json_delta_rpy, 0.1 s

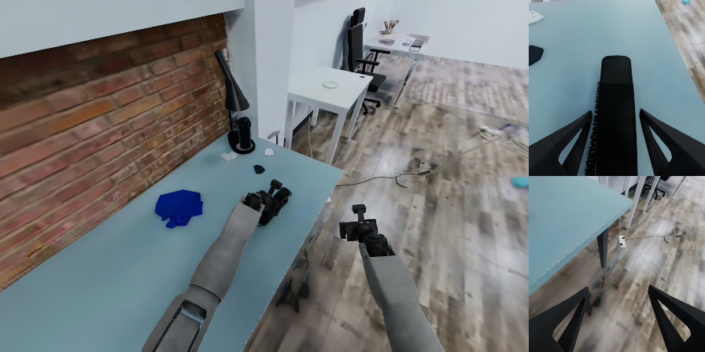R 591 -303 57, 77 -9 -63, 0 -99 15, 89. L 706 17 50, 54 -44 -72, -64 -77 -1, 71. Base. Camera 157 61 802, 69 0 -72, 0 -100 -1

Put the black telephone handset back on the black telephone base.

{"left": {"position": {"x": -3.1, "y": -5.6, "z": 12.5}, "rotation": {"roll": -0.4, "pitch": -0.2, "yaw": -0.4}, "grip": 0.80}}
